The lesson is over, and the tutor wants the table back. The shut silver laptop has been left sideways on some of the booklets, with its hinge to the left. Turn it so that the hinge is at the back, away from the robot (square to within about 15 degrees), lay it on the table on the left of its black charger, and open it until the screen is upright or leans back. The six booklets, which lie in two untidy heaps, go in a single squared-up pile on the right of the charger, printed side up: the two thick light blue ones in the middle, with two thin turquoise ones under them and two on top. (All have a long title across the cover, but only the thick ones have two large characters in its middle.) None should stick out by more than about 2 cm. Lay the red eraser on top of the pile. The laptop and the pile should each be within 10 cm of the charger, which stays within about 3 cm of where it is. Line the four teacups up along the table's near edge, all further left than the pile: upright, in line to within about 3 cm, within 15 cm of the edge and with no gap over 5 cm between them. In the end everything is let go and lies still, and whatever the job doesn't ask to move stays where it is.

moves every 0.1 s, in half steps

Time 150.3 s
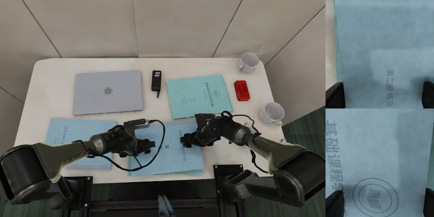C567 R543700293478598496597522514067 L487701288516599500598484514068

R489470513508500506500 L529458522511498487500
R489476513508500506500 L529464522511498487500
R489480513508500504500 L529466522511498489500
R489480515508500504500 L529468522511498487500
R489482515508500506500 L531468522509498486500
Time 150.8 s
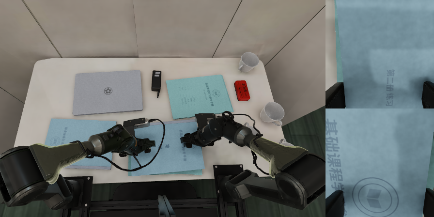C567 R544699293479598496597522514067 L488700288516599501598484514068

R487480515508500506500 L527472517509500488500
R487484513506500506500 L525478517509500488500
R487486513506502506500 L525480517509498488500
R487486513506502506500 L525480517509498488500
R487486513506502506500 L525482517507498488500
R487486513506500506500 L525482517507500488500
R487486513506502506500 L525482517509500488500
R487486513506500506500 L525482517507498488500
R487486513506500506500 L525482515507498488500
R487486513506502506500 L525482515507498488500
R487486513506502506500 L525482515507498488500
R487486513506502506500 L525482515507498490500
R487486513506502506500 L527480517507498488500
R489486515506500506500 L531480520509500488500
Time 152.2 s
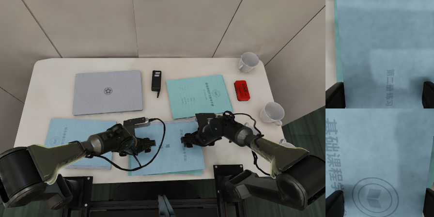C567 R544698293479598496597522514067 L488699288517599501598483514068

R499486524506500506500 L541478528509500486500
R506484530506500506500 L550478537509498486500
R522484541506500506500 L564478547509498486500
R534486548504498506500 L575478558507498484500
R543486556502498506500 L585476567507498484500
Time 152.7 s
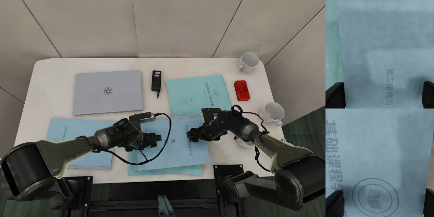C567 R551697300478598498597522515067 L495697294519598503597481514068

R547488557500498506500 L588476569507498484500
R547488553498496506500 L593476567507498484500
R548490547496496506500 L593476565507498484500
R546492544494496508500 L593476567505498482500
R544494542492496508500 L591476567505498482500
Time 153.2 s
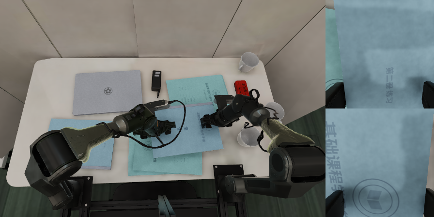C567 R564696314478598500596521516067 L509695307523597504596477515068

R540496542492496508500 L588478569505498482500
R536496542490496507500 L584480569505498484500
R530498544490496507500 L580482570505498484500
R526500541487496509500 L576482570505500484500
R518504541487496509500 L570484570505500482500
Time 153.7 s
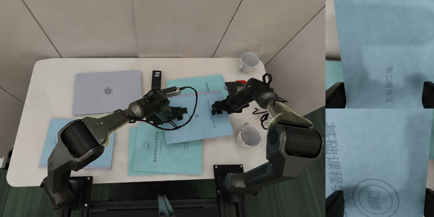C567 R576696330478598502596521517067 L521695321526596505595473516068

R512506541487496509500 L564486570505500484500
R504508542487496509500 L556490569503500484500
R498508542487496509500 L552492569503502484500
R492510540487496509500 L545492566503502484500
R486512539485496509500 L541494564503502486500
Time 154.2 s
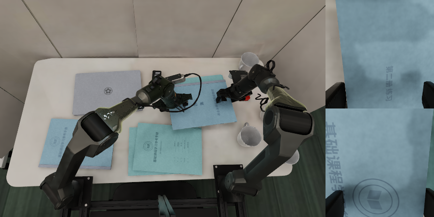C567 R582698345478597502596522517067 L527697337531595506594469516068

R480512535485496509500 L537494558503502486500
R478510531486496507500 L535496552503502488500
R477508523488496507500 L534494544501504488500
R475506519488496507500 L532494536501504488500
R473506513488494507500 L530494530501504488500
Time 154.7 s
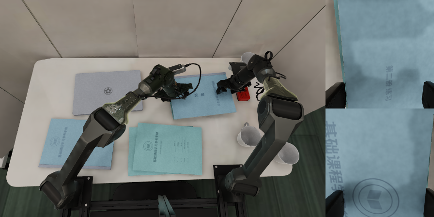C567 R585700357478597502596522517067 L529699350534594507593466516068

R473506511488494507500 L531494524501504488500
R474506505488494507500 L529494518501504490500
R472506501488496507500 L527496511498504492500
R470508490488496507500 L526498503498504492500
R471510484488496507500 L524502495498504492500
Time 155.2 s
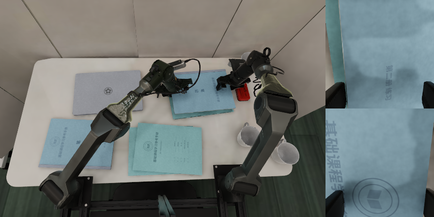C567 R586703362478598501596522516067 L530701356535593507592464515068

R469508480490494507500 L523500489498502492500
R469504480490494507500 L523498485498502494500
R469498480492494508500 L525494485498502494500
R469496480492494508500 L525490487500502492500
R469496480492494508500 L525488487500504492500
